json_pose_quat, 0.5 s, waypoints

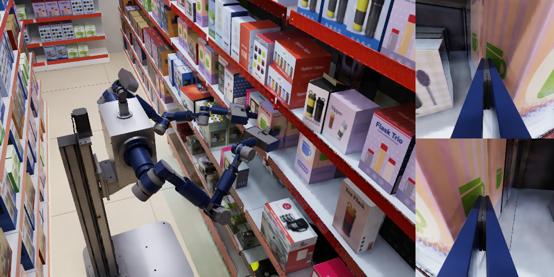R 753 -152 455, 93 34 -17, 33 -94 -6, 0. L 759 -1 457, 90 -40 -16, -40 -92 7, 0. Base. Camera -163 -1384 1442, 33 75 -56, 91 -40 0
{"right": {"position": [0.753, -0.152, 0.455], "rotation": [0.130, -0.755, -0.111, -0.633], "gripper": 0.000}, "left": {"position": [0.759, -0.001, 0.457], "rotation": [0.155, 0.751, -0.133, 0.628], "gripper": 0.000}, "base": [0.000, 0.000, 0.000]}

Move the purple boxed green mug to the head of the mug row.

{"right": {"position": [0.751, -0.147, 0.455], "rotation": [0.136, -0.758, -0.114, -0.628]}, "left": {"position": [0.756, -0.007, 0.455], "rotation": [0.157, 0.751, -0.140, 0.625]}, "base": [0.000, 0.000, -0.004]}
